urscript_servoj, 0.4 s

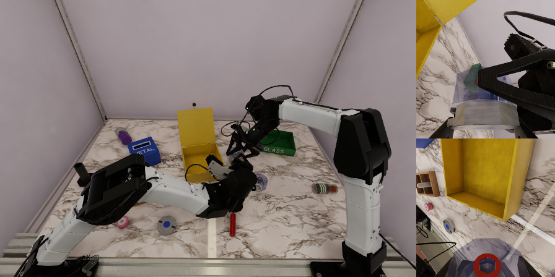R joints 29 120 103 -62 -37 15, 345 -104 135, -13 61 -78, 24 -75 -62, 61. L joints -74 136 93 27 -60 -84, 310 -113 135, 97 -21 -13, 5 -35 93, 58. Camera -163 4 643, 76 -1 -65, 0 -100 2
servoj([0.5005, 2.0858, 1.7935, -1.0756, -0.6406, 0.2620]) # right
rq_move(90) # right
servoj([-1.2836, 2.3771, 1.6197, 0.4741, -1.0392, -1.4730]) # left
rq_move(98) # left

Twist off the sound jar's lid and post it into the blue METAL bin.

servoj([0.4999, 2.0858, 1.7935, -1.0729, -0.6532, 0.2620]) # right
rq_move(201) # right
servoj([-1.2806, 2.4279, 1.5309, 0.8851, -1.0192, -1.4840]) # left
rq_move(210) # left
